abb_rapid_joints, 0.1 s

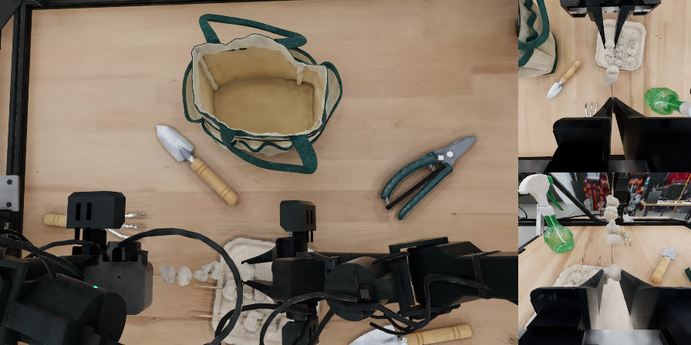R joints 8 119 54 41 7 2, -54 60 64, -1 91 -41, 100 1 1, 20. L joints -13 76 62 -60 -4 -13, -52 191 157, -1 -29 -96, -100 0 1, 1. Camera 4 -1 706, 12 8 -99, 0 -100 -8
T_ROB_R: MoveAbsJ [8.2,119.3,53.8,41.3,6.9,2.4], vmax, fine, tool0;
T_ROB_R: g_MoveTo 20.0;
T_ROB_L: MoveAbsJ [-12.8,75.9,62.2,-60.0,-3.6,-12.7], vmax, fine, tool0;
T_ROB_L: g_MoveTo 1.5;

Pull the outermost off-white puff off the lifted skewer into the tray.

T_ROB_R: MoveAbsJ [8.3,119.0,51.4,43.7,7.2,2.6], vmax, fine, tool0;
T_ROB_R: g_MoveTo 13.8;
T_ROB_L: g_MoveTo 0.0;
